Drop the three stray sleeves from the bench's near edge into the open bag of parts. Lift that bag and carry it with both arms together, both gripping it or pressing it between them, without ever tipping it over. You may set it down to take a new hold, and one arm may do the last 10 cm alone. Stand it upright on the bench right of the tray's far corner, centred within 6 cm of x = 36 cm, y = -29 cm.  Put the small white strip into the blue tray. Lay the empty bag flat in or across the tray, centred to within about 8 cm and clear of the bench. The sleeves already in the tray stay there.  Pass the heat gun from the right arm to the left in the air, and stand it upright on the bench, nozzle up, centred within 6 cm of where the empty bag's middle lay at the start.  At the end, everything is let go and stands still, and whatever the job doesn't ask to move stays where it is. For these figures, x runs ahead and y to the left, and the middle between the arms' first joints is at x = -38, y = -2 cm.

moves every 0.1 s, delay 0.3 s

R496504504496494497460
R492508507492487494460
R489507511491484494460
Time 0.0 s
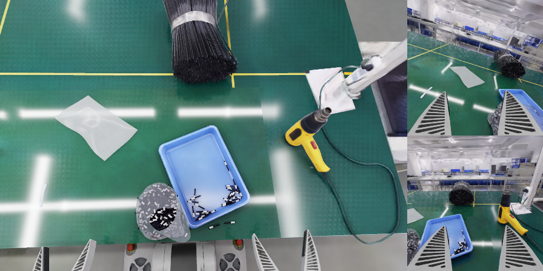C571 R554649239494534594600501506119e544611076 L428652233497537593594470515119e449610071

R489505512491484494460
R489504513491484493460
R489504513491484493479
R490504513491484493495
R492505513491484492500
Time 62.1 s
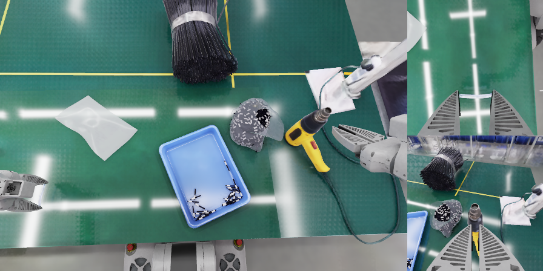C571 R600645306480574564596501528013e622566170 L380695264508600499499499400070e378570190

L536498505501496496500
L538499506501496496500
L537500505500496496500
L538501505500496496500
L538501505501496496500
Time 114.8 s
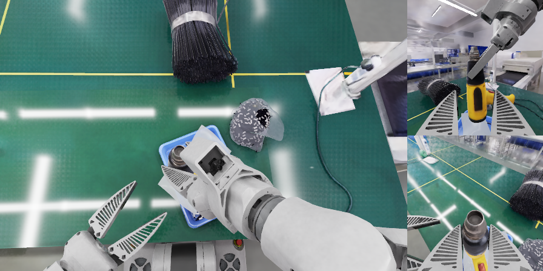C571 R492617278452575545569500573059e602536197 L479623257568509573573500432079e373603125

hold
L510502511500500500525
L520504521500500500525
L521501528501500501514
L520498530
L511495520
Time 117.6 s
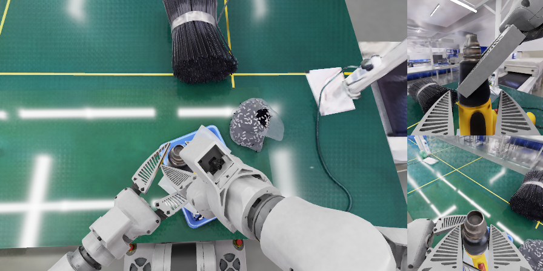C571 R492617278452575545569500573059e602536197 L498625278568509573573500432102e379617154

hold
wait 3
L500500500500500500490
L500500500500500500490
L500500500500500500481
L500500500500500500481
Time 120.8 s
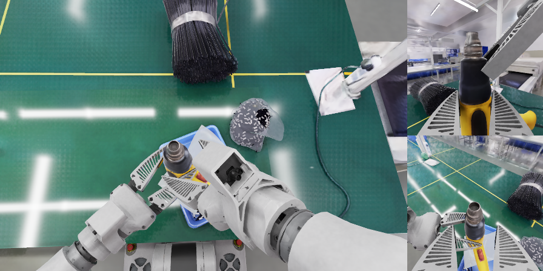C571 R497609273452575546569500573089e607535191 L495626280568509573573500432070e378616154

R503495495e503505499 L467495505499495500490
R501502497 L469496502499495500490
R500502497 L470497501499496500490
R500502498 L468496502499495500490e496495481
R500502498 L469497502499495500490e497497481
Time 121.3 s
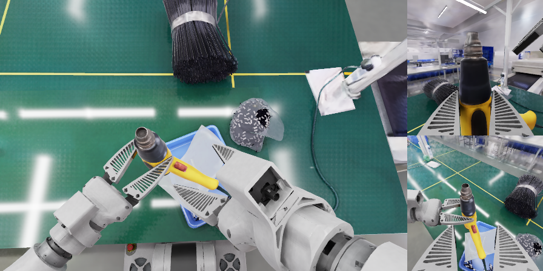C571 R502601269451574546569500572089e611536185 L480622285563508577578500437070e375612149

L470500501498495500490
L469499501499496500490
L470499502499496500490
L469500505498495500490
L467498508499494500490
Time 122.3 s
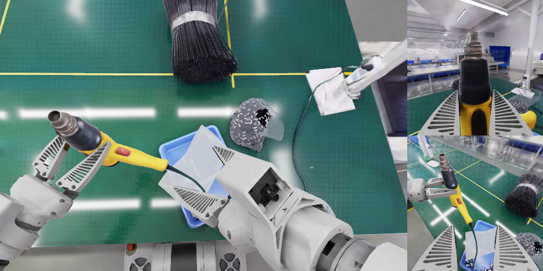C571 R502601268452575546569500573089e611536185 L447615290548508587588500452070e372606136

L469499522500494500490
L471499522500495500490
L473499524500495500490
L474498526500495500490
L475496526500495500490
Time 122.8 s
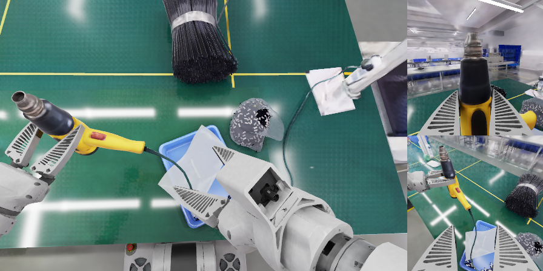C571 R502601268452575546569500573089e611536185 L431615298539509592592500461070e373607138

L475497528500494500490
L475499529500494500490
L475497528501495500490
L475496529501495500490
L475496530501495500490
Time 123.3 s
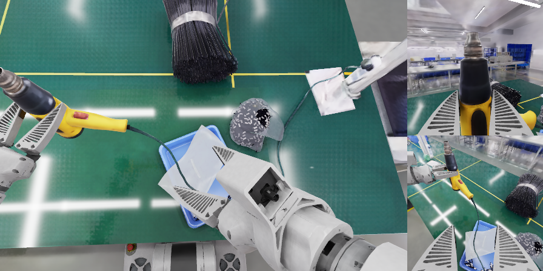C571 R502601268452575546569500573089e611536185 L419616310531510595595499469070e373607145

L476494529501495500490
L477501527501495500490e508509520
L478509526501495500490e510512519
L482515523500496500490
L488519515
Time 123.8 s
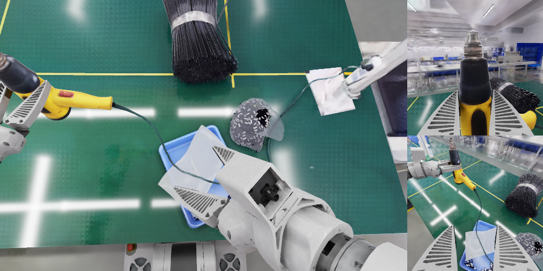C571 R502601268452575546569500573089e611536185 L407617324523509597597500477070e374608155

L493525509501498499490
L496531505
L498532503
L498533501
L499533501
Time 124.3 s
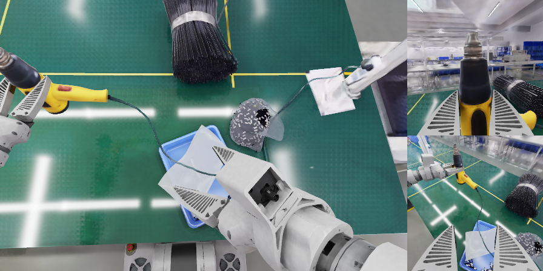C571 R502601268452575546569500573089e611536185 L400629331518510598598500482070e378614162

L500534500
L500535500
L500532501
L499532501
L500533501e516515508
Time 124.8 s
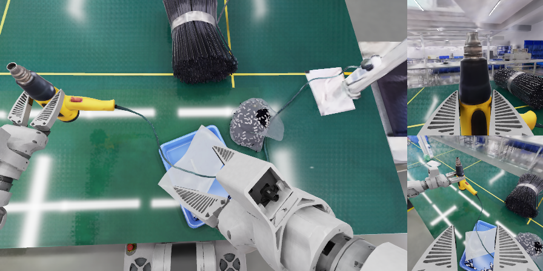C571 R502601268452575546569500573089e611536185 L400646332518509598598500482070e383620164

L500533501e516514509
L501518501
L501513502
L500514502
L500518501
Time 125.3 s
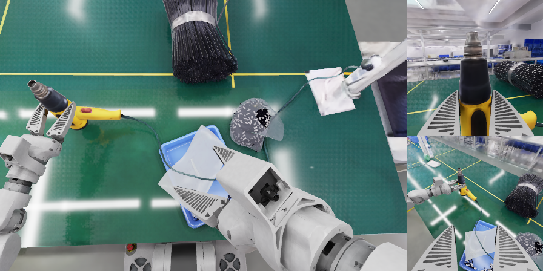C571 R502601268452575546569500573089e611536185 L400663331518510598598500482070e389626167

L500513501
L501510501
L501508501
L501506501
L501503501
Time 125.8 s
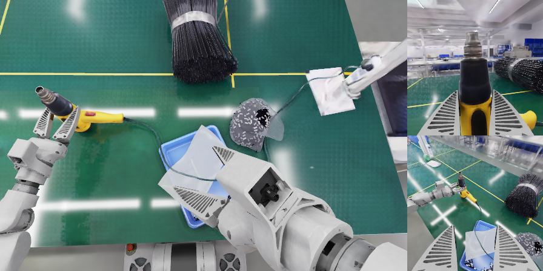C571 R502601268452575546569500573089e611536185 L399671332518509598598499482070e392627171

L501502501
L501502501
L501503501
L501503501
L501503501
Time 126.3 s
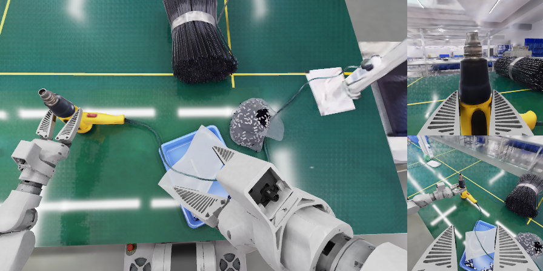C571 R502601268452575546569500573089e611536185 L399674332517509598598499483070e394628173

L501504500
L501504500
L501504500
L501504500
L501504500
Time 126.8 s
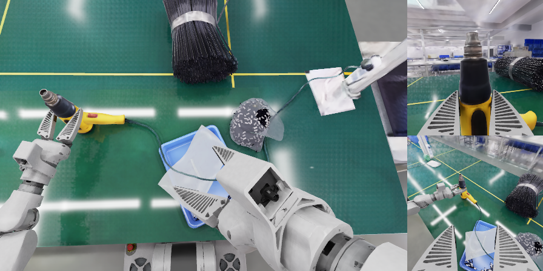C571 R502601268452575546569500573089e611536185 L399674332518508598598499482070e395628174

L501504499
L501504499
L501504499
L500503499
L500503499
L500503499
L500503499
L500503500
L500503500
L500503500
L500503499
L500503499
L500503499499500500535
L500503499499500500535
L499498500501500500524
L499495501
L499496501
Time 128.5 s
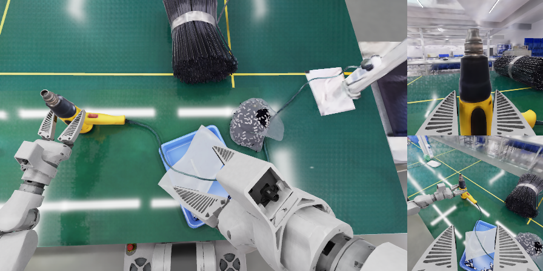C571 R502601268452575546569500573089e611536185 L400676332518510598598499482090e395628174

L500497501
L500498501
L497497488
L494497476
L493502468
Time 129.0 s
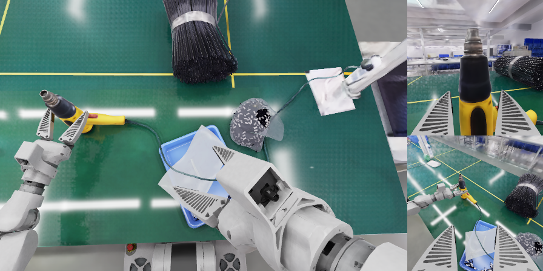C571 R502601268452575546569500573089e611536185 L400675332518509598598499482103e394628173

L494504467
L494504469
L495504473
L496504478
L498504487
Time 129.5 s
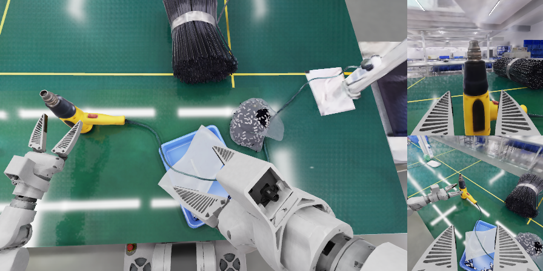C571 R502601268452575546569500573089e611536185 L398672321518508598598500482103e390629161

L498503490
L497500490
L497501490
L498501492
L498500493
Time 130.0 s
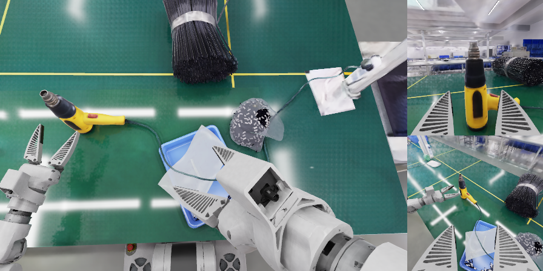C571 R502601268452575546569500573089e611536185 L396673312518508598598500482103e387628153

L498500494
L498500494
L498499494
L498499495
L499499497
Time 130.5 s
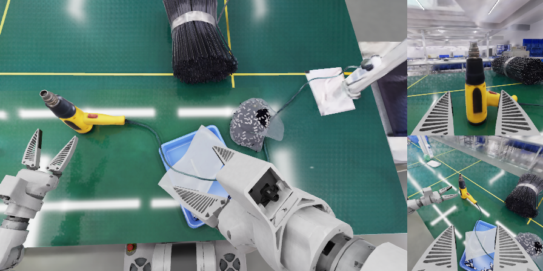C571 R502601268452575546569500573089e611536185 L396673309518509598598500482103e386628150

hold
hold
L498499500
L498499501
L499499500
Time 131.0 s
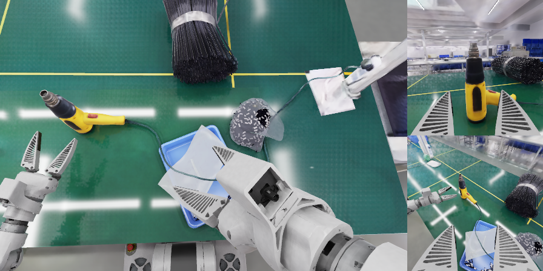C571 R502601268452575546569500573089e611536185 L396673307518509598598500482103e386627148

hold
hold
hold
hold
hold
hold
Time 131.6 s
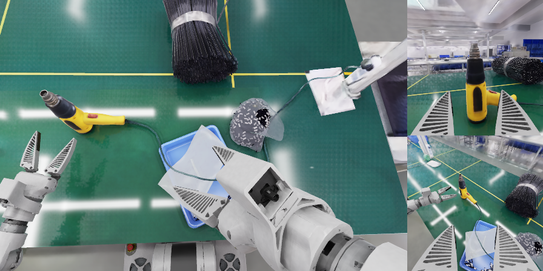C571 R502601268452575546569500573089e611536185 L395673307518509598598500482103e386627148

hold
hold
hold
hold
hold
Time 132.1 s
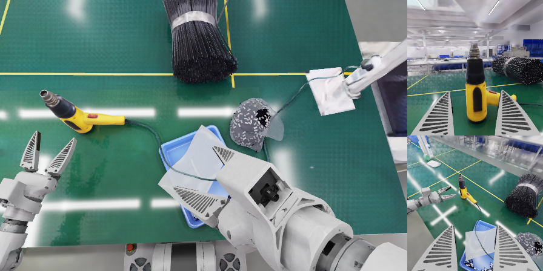C571 R502601268452575546569500573089e611536185 L395673307518509598598499482103e386627148

hold
hold
hold
hold
hold
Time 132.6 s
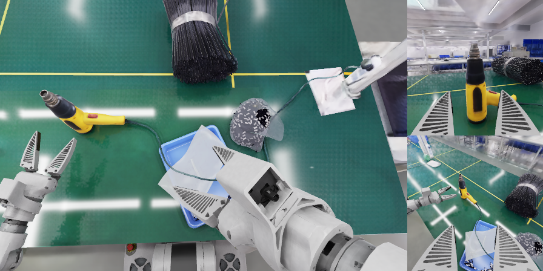C571 R502601268452575546569500573089e611536185 L395673307518509598598499482103e386627148

done
